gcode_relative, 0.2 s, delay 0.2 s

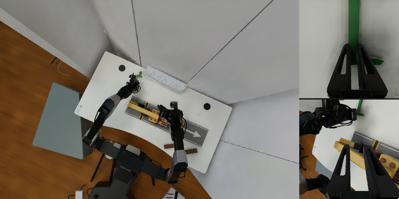R 430 -40 286, 39 73 -56, 33 -68 -65, 24. L 537 227 17, 50 5 -86, 12 -99 0, 14. Camera 330 -4 1430, 10 4 -99, 41 -91 0

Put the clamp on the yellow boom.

T1 G91 G1 X0.0 Y0.0 Z0.0 A0.0 B0.0 C0.0 S24.1
T2 G91 G1 X-1.1 Y-0.5 Z12.4 A0.0 B0.0 C0.0 S0.0
